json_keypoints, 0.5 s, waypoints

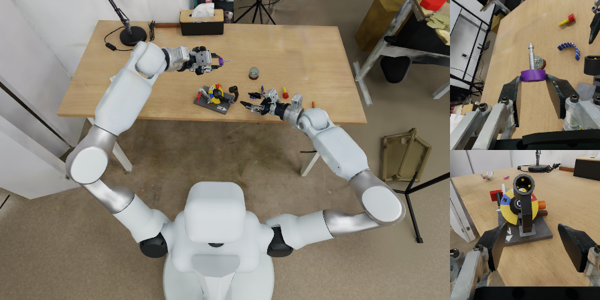R 541 -114 94, 56 80 -23, 81 -58 -4, 59. L 604 -1 230, 52 -71 -48, -76 -14 -63, 28. Camera -131 -18 877, 48 -1 -88, 0 -100 1
{"right": {"points": [474.3, -210.0, 122.1, 509.0, -91.3, 95.8, 573.2, -137.2, 92.6]}, "left": {"points": [541.4, 83.8, 287.2, 586.2, -4.3, 215.1, 622.5, 2.3, 245.3]}}

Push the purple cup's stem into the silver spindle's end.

{"right": {"points": [455.7, -201.8, 107.6, 492.7, -84.9, 76.9, 556.6, -132.2, 76.7]}, "left": {"points": [510.9, 97.4, 294.1, 576.3, 27.9, 219.3, 596.6, 24.5, 248.8]}}
